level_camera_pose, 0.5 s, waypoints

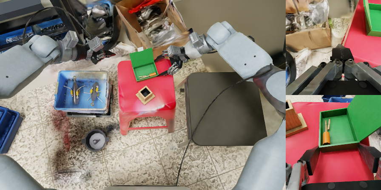R 48 855 401, -79 58 -19, -23 0 97, 68. L -138 819 454, 70 64 30, 39 0 -92, 0. Camera 1285, -1 95 31, 100 1 0
R512714350421558481477500597068 L466705364570564530539500408000

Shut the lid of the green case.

R512714350421558481477500597050 L483705368571564530539500408000
